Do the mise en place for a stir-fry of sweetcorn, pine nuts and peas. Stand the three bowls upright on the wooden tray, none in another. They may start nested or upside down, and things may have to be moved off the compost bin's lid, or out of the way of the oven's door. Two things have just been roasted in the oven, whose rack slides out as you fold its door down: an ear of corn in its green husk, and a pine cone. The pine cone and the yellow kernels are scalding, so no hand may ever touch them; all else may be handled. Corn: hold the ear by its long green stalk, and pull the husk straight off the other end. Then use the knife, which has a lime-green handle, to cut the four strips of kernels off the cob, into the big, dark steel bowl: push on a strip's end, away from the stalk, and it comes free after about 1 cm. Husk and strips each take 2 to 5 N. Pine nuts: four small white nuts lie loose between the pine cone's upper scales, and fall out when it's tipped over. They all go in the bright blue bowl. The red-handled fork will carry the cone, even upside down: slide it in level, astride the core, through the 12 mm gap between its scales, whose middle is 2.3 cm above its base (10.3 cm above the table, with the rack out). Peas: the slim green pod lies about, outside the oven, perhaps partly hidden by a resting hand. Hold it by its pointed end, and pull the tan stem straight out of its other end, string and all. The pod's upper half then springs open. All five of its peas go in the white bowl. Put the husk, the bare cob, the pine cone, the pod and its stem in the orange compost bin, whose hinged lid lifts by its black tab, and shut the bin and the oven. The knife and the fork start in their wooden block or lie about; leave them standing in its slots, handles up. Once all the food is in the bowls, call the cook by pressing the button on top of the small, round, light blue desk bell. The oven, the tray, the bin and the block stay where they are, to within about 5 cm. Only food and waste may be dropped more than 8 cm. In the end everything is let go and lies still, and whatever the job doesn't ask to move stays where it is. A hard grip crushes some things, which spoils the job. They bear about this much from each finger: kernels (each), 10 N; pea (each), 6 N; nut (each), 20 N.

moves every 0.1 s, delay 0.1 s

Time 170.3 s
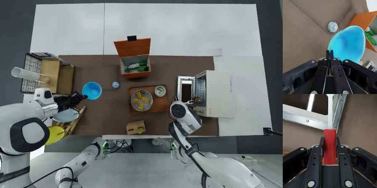C584 R578693247537593507519500402022e601577146 L413641259531590531562456565003e417584121

R504502505
R504502505
R503502504
R501501503
R499500502
R499500502
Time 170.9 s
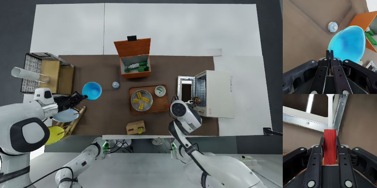C584 R580693248537593506519499402022e601577147 L413641259531590531562456565003e417584121

hold
hold
R502500501
hold
hold
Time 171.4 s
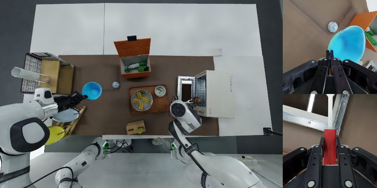C584 R579693248537592507520500402022e600577147 L413641259531590531562456565003e417584121

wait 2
R506501502500501500490
R512501504500503500490
R517501507500505500490
R520501509500506500490
R521501510500506500490
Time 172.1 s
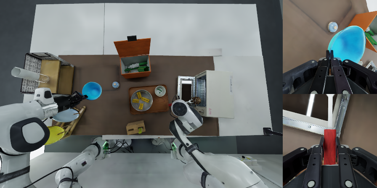C584 R582693249538592507518500402022e601577147 L413641259531590531562456565003e417584121

R520500511500506500490
R520500511500506500490
R519500511500506500490
R513500509500504500490
R507500507
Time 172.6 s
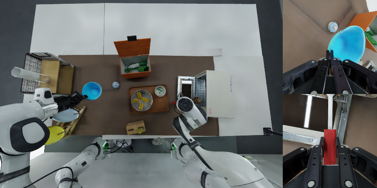C584 R590693252538592504511500401022e601578149 L413641259531590531562456565003e417584121

R502499505
R500499503
R500494502500500496490
R499490501500500492490
R499491500500500493490 L516494499500508500496
